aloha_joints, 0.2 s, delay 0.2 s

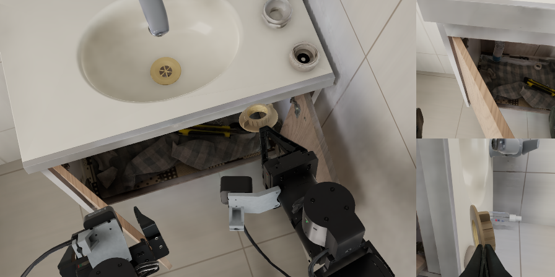R joints 16 48 77 -45 6 -88, 256 -83 535, 95 17 -27, 26 5 96, 2. L joints 7 40 74 -66 -4 -4, 189 176 459, 83 17 -53, 21 -98 2, 98. Camera 43 52 1245, 31 -7 -95, -22 -98 0
[0.126, 0.691, 1.291, -1.157, -0.070, -0.063, 1.00, 0.286, 0.844, 1.350, -0.779, 0.100, -1.542, 0.02]

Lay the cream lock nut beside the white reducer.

[0.126, 0.691, 1.291, -1.157, -0.070, -0.063, 1.00, 0.263, 1.137, 1.564, -0.791, 0.259, -1.476, 0.00]
